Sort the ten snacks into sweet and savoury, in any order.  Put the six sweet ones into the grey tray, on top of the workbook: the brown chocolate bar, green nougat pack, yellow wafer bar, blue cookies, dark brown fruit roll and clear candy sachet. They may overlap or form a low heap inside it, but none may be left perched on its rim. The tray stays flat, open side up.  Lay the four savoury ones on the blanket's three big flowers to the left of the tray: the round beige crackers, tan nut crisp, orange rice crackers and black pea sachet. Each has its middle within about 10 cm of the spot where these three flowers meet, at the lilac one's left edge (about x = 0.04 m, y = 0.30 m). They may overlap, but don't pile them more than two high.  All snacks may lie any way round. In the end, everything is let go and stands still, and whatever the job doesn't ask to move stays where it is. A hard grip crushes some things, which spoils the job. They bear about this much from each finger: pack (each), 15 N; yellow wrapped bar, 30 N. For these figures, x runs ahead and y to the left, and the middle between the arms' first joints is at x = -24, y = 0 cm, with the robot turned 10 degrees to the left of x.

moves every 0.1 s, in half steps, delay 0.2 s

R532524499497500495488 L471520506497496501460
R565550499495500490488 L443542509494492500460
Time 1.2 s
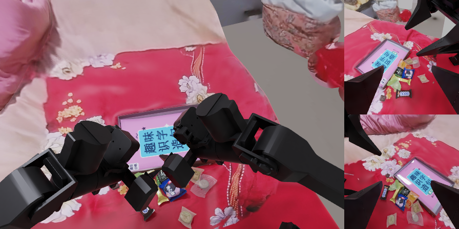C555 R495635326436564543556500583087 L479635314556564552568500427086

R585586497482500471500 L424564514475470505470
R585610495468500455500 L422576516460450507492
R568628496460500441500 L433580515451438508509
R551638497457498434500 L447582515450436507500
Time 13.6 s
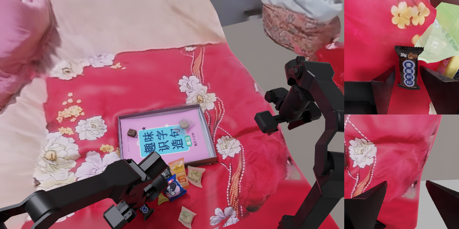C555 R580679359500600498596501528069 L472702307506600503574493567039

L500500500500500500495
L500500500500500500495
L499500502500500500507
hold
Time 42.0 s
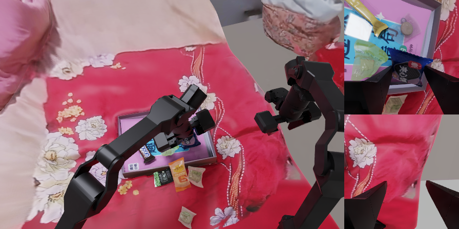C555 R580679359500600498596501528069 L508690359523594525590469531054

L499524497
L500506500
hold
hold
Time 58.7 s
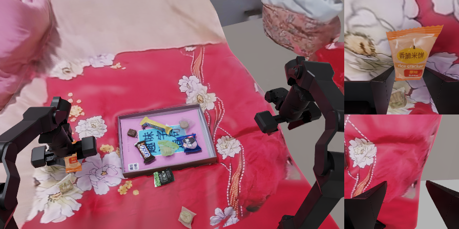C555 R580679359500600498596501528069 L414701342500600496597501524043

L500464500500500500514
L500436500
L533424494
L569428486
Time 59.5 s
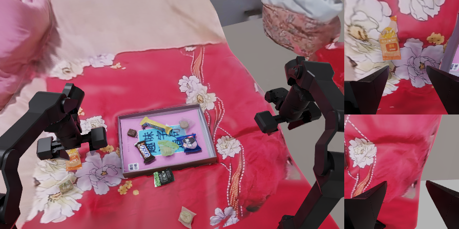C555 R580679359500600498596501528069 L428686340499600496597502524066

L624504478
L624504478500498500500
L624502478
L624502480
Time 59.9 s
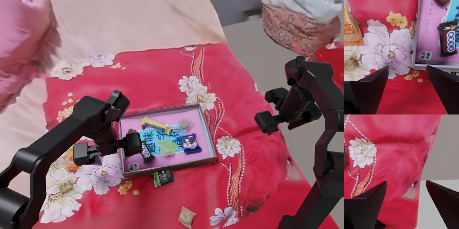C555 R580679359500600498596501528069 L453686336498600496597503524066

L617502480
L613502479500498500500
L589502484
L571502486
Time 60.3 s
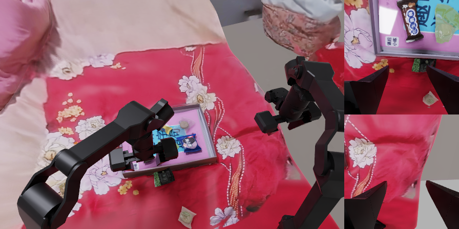C555 R580679359500600498596501528069 L477687332498600497597503524066

L535504494
L511500499
hold
hold
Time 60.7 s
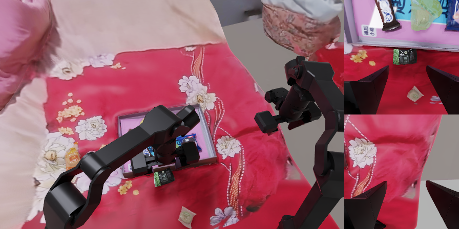C555 R580679359500600498596501528069 L489688330497600497597503525066

hold
hold
L497534501
L497564503
L497566503
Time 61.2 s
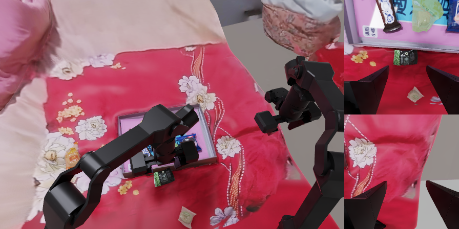C555 R580679359500600498596501528069 L489688330497600497597503525066

L499550502
L500534500
L500530500
L499516502
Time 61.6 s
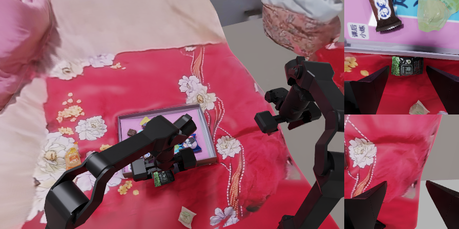C555 R580679359500600498596501528069 L488699330497600497597503525066

L500506500
hold
hold
L500500500498500499495
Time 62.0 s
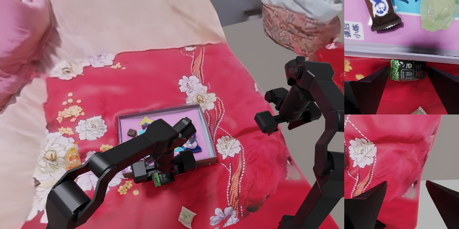C555 R580679359500600498596501528069 L488702330497600497597503525066

L500500500498500499495
L501500503501498498495
L502502501500500500495
L501502498500500500495
L501500498500500500495
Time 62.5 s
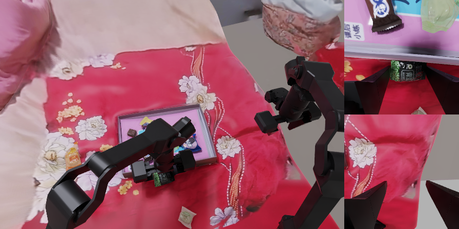C555 R580679359500600498596501528069 L488702331498600496597503525057

L499500497500500500495
L500500500500500500495
L500500500500500500495
L499498502500500500495
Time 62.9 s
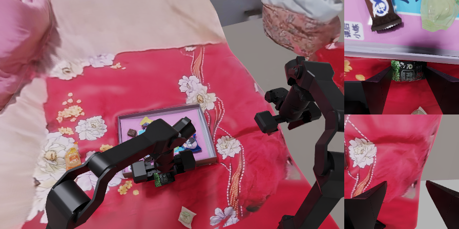C555 R580679359500600498596501528069 L488702330498600496597503525053

L500500500500500500495
L500500500500500500508
hold
hold
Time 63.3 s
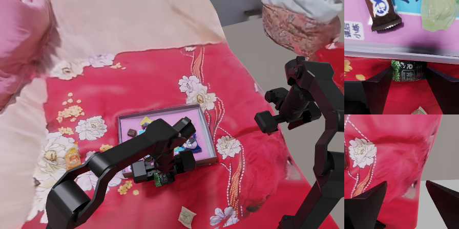C555 R580679359500600498596501528069 L488702330498600496597503525052

L500468500
L500438500
L475412507
L450404512
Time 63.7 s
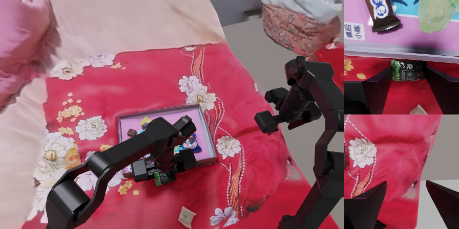C555 R580679359500600498596501528069 L488699330498600496597503525052

L411442523
L382480528
L367504532
L368502533
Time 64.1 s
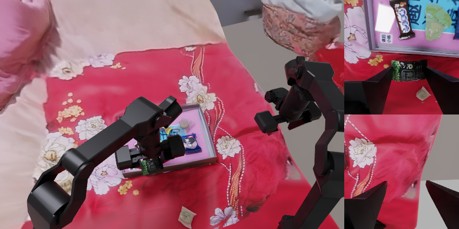C555 R580679359500600498596501528069 L476684333498600496597503525052

L368502533500502500500
L368504533
L380524530
L392544525
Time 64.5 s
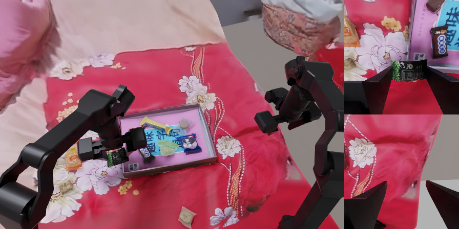C555 R580679359500600498596501528069 L450684340499600495597502525052

L440566513
L478574504
L500562500
L498544499
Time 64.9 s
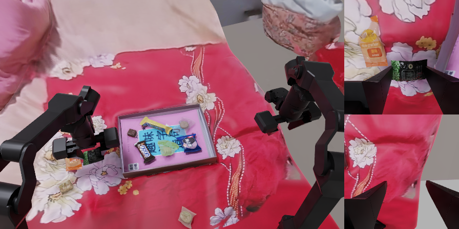C555 R580679359500600498596501528069 L433694344500600495597502525052

L498520499
L500506500
hold
hold
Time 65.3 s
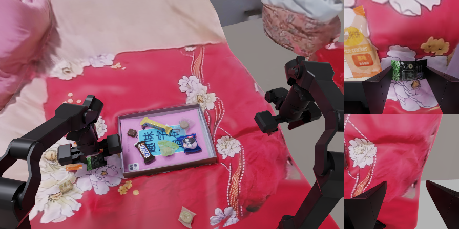C555 R580679359500600498596501528069 L433701344499600495597502525052

L500498500501502498514
L500496500501502498513
L499462497500500500507
L501428498
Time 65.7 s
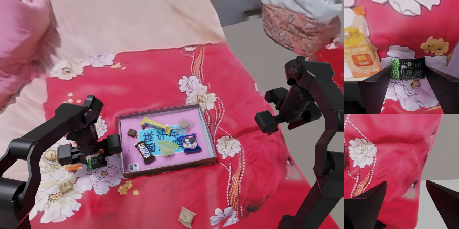C555 R580679359500600498596501528069 L433701344500600495597501524063

L537420476500510500500
L572432455500518500500
L603464438500524500500
L612490430500524500500
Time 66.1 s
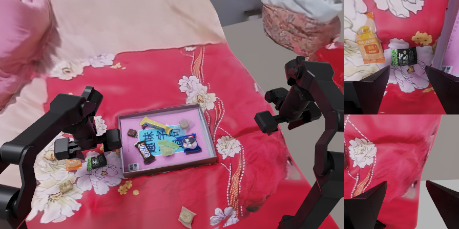C555 R580679359500600498596501528069 L437689341500600495598501520063

L615504425500526500500
L615504425500530500500
L615504427500530500500
L617502427500530500500
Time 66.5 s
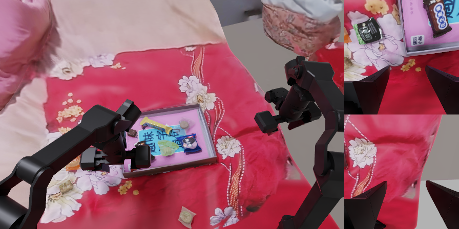C555 R580679359500600498596501528069 L459686327498600496600502502063

L617504427500528500500
L615502427500528500500
L612502428500526500500
L609502431501522498500
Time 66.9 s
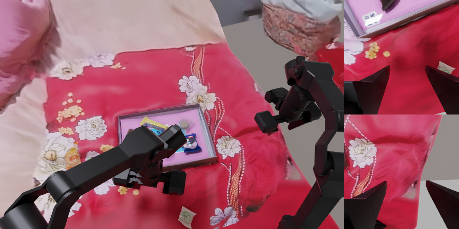C555 R580679359500600498596501528069 L482687313497600496598502481063

L588502446501516498500
L568502456500512500500
L536500480
L513498493
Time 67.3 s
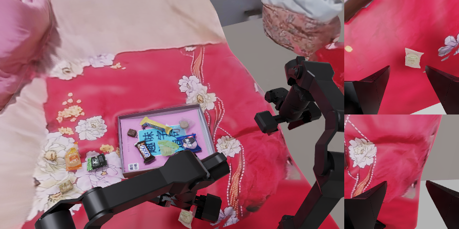C555 R580679359500600498596501528069 L502688300497600497595502468063

hold
hold
hold
hold
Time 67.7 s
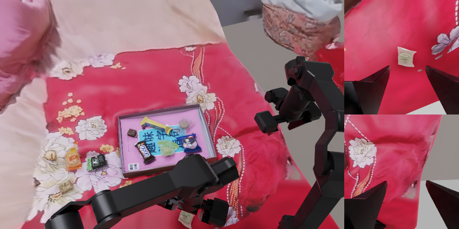C555 R580679359500600498596501528069 L505688299497600497594502466063

L499528504499500502489
L498552506499502502489
L499560504
L499554502500500500506
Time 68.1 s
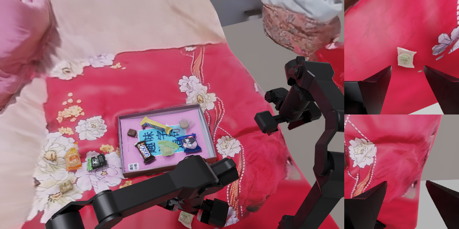C555 R580679359500600498596501528069 L505691299497600497594502466051

L500540500
L498532499
L498518499
L500506500
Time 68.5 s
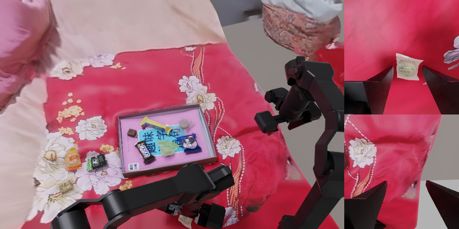C555 R580679359500600498596501528069 L505701299496600497594502466051

hold
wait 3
L500498500500500500495
L500498500500500500495
L500498500502500501495
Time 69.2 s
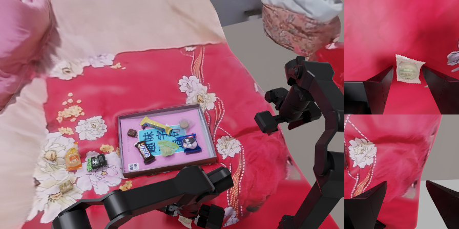C555 R580679359500600498596501528069 L505702299496600497594502466050

L500500500500500500495
L500500500500500500495
L501502498500500500495
L500500500500500500495
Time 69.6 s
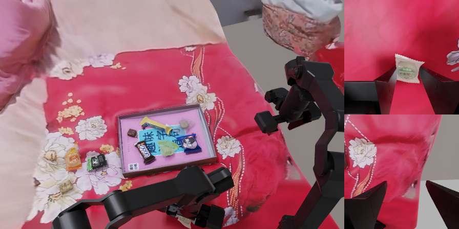C555 R580679359500600498596501528069 L505702299496600498594503466037

L500500500500500500495
L500500500500500500495
L498500499500500500495
L498500499500500500495
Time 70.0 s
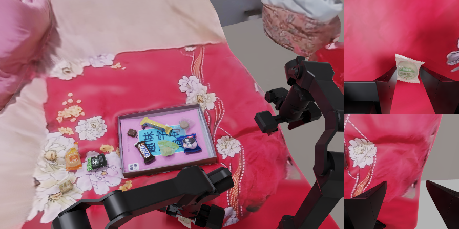C555 R580679359500600498596501528069 L505702299496600498594503466036

L500500500500500500508
hold
hold
hold
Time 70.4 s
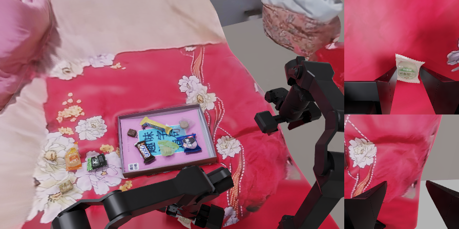C555 R580679359500600498596501528069 L504702299496600498594503466036

L500472500
L500442500
L481414507
L460404515
L422440530
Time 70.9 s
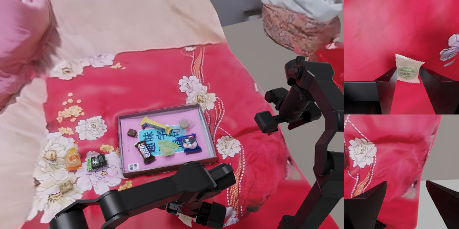C555 R580679359500600498596501528069 L504695299496600498594503466036

L391478540
L377500546
L379502546500502500500
L379502544
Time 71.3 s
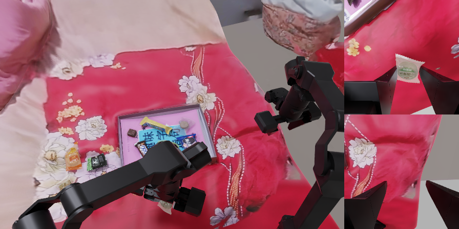C555 R580679359500600498596501528069 L488684306497600497594502466036

L378502544
L379502544
L379502544500502500500
L378500544
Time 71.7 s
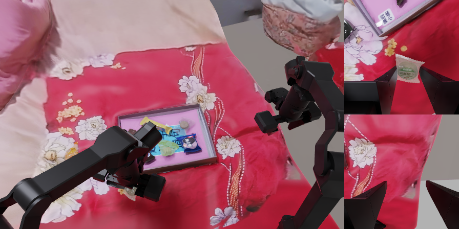C555 R580679359500600498596501528069 L463684315498600497594501466036

L378502544
L394528538
L410552533
L450568518
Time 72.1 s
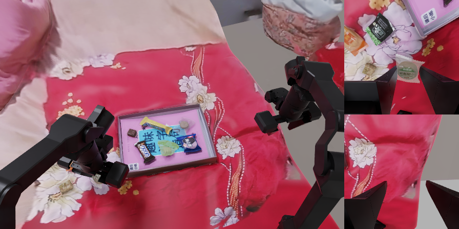C555 R580679359500600498596501528069 L439685323499600496594500465036

L481570507
L500556500
L499540497
L500520500
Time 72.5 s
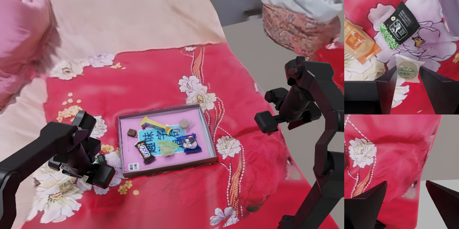C555 R580679359500600498596501528069 L431697326499600496593500465036

L500508500
hold
hold
hold
